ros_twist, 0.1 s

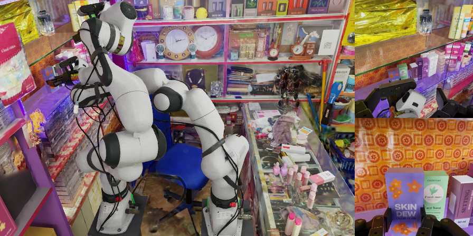R 330 614 580, 27 94 -20, 96 -27 -1, 45. L 270 367 802, 51 76 -40, 83 -56 0, 89. Camera -889 -178 1111, 85 11 -52, 10 -99 -5

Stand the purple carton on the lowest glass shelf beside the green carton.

right_twist: {linear: {x: 0.000, y: 0.000, z: 0.000}, angular: {x: 0.00, y: 0.00, z: 0.00}}
right_gripper: {position: 0.005}
left_twist: {linear: {x: 0.000, y: 0.000, z: 0.000}, angular: {x: 0.00, y: 0.00, z: 0.00}}
left_gripper: {position: 0.089}
